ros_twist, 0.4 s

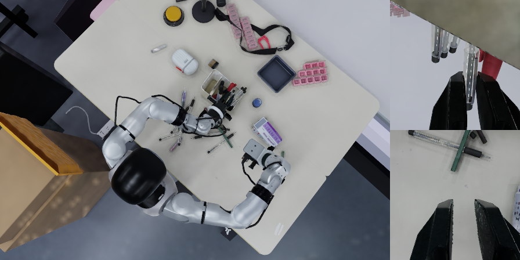R 295 -208 133, -4 53 -85, 100 7 -1, 16. L 417 -28 118, 95 -1 -32, 0 100 -3, 9. Camera 138 -98 1328, 8 8 -99, 63 -77 -1

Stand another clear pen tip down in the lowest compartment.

right_twist: {linear: {x: 0.000, y: 0.000, z: 0.000}, angular: {x: 0.00, y: 0.00, z: 0.00}}
right_gripper: {position: 0.016}
left_twist: {linear: {x: 0.003, y: -0.003, z: 0.000}, angular: {x: 0.02, y: -0.03, z: -0.03}}
left_gripper: {position: 0.024}
